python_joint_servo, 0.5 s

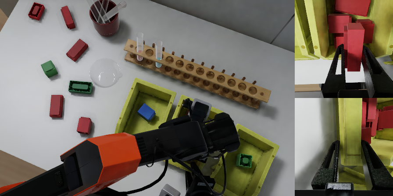R joints 46 124 -20 -73 -13 -62, 285 -44 43, 66 46 -59, 66 3 75, 27. L joints -50 141 -128 65 11 -50, 333 -5 97, 20 -1 -98, 5 -100 2, 23. Camera 178 29 937, 25 12 -96, 42 -91 0
right.servo_j([0.808, 2.161, -0.345, -1.268, -0.223, -1.085])
right.gripper.move(0.027)
left.servo_j([-0.879, 2.461, -2.232, 1.142, 0.185, -0.875])
left.gripper.move(0.023)

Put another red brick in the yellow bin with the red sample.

right.gripper.move(0.014)
left.servo_j([-0.876, 2.477, -2.147, 1.063, 0.183, -0.876])
left.gripper.move(0.011)
